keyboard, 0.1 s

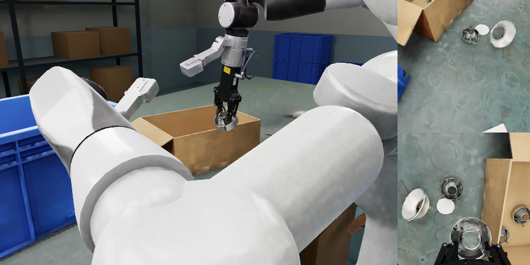R 69 269 915, -12 99 10, -55 -15 82, 34. L -109 343 607, 25 80 54, 90 0 -43, 69. Camera 479, 0 33 94, 100 0 0

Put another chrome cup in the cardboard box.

R> a11 r2 w22 k2 e3 j2 x34 L> d18 f1 w18 k2 e1 j1 x11
